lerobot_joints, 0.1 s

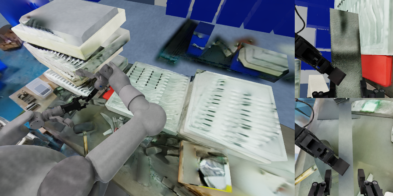R joints 78 40 -85 -80 55 45 59, 437 -38 231, -15 66 -74, 92 -18 -35, 38. L joints -10 38 40 -115 42 -1 -21, 425 -12 216, 62 -74 -26, -34 5 -94, 35. Camera 30 -406 888, 53 0 -85, 1 -100 1
{"right_j1.pos": 78.0, "right_j2.pos": 40.2, "right_j3.pos": -84.5, "right_j4.pos": -79.9, "right_j5.pos": 55.1, "right_j6.pos": 44.8, "right_j7.pos": 59.5, "right_grip.pos": 54, "left_j1.pos": -9.5, "left_j2.pos": 37.8, "left_j3.pos": 40.1, "left_j4.pos": -114.9, "left_j5.pos": 41.7, "left_j6.pos": -0.6, "left_j7.pos": -20.7, "left_grip.pos": 50}

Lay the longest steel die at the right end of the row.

{"right_j1.pos": 78.0, "right_j2.pos": 40.1, "right_j3.pos": -84.6, "right_j4.pos": -79.7, "right_j5.pos": 55.1, "right_j6.pos": 45.0, "right_j7.pos": 59.4, "right_grip.pos": 56, "left_j1.pos": -9.6, "left_j2.pos": 37.8, "left_j3.pos": 40.0, "left_j4.pos": -114.8, "left_j5.pos": 41.7, "left_j6.pos": -0.8, "left_j7.pos": -20.5, "left_grip.pos": 0}
